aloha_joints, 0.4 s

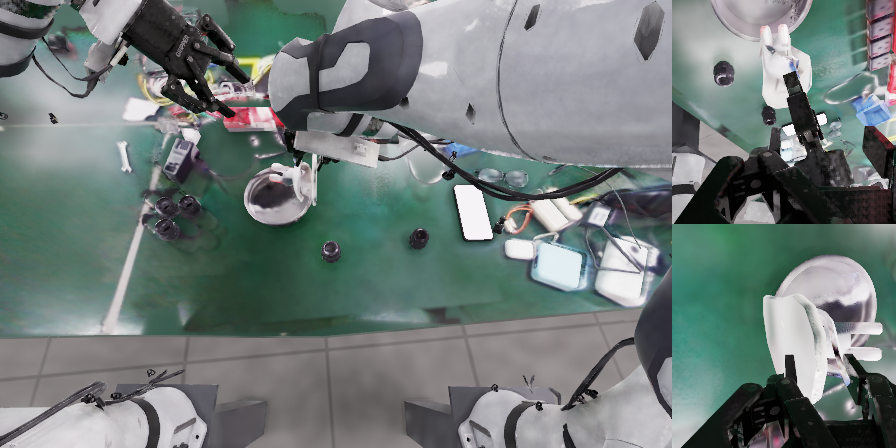R joints 52 16 -19 -119 34 140 7, 495 54 174, -1 35 -94, 0 94 35, 40. L joints 0 -6 -4 -123 -39 112 120, 510 162 335, -1 -57 -82, 95 -27 18, 66. Camera 83 -11 722, 44 1 -90, 1 -100 -1
[0.005, -0.113, -0.075, -2.141, -0.676, 1.962, 2.090, 0.75, 0.911, 0.273, -0.332, -2.073, 0.597, 2.438, 0.118, 0.46]

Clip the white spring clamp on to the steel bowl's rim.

[0.005, -0.113, -0.075, -2.141, -0.676, 1.962, 2.090, 0.75, 0.906, 0.305, -0.325, -2.055, 0.610, 2.443, 0.112, 0.00]
